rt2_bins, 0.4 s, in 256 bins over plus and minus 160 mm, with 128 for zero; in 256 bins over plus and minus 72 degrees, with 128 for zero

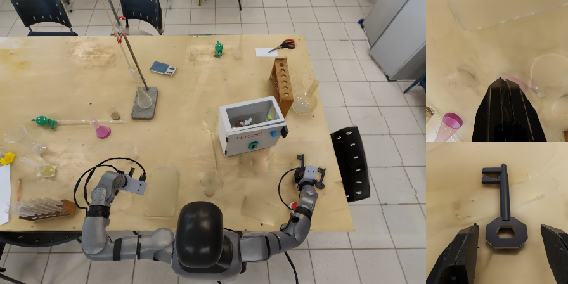R 327 -440 22, 79 -22 -57, -22 -97 6, 55. L 241 314 152, 26 -2 -97, -92 31 -25, 0. Camera -12 -25 1024, 44 1 -90, 0 -100 -1

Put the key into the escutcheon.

0 129 128 127 128 128 128 75 128 128 128 128 128 128 255
